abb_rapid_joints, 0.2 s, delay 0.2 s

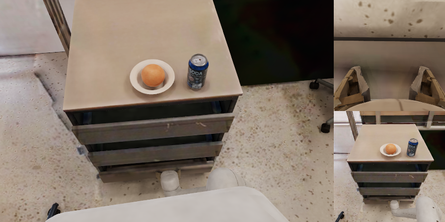R joints -8 94 49 70 -133 44 -78, 634 -88 -667, 57 0 -82, 2 100 1, 105. Camera 135 -2 760, 53 -8 -84, -15 -99 0
MoveAbsJ [-7.9,94.3,49.2,70.2,-133.3,43.7,-77.9], vmax, fine, tool0;
g_MoveTo 105.1;

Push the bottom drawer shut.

MoveAbsJ [-11.8,91.5,51.9,78.4,-135.1,48.1,-77.0], vmax, fine, tool0;
g_MoveTo 104.6;
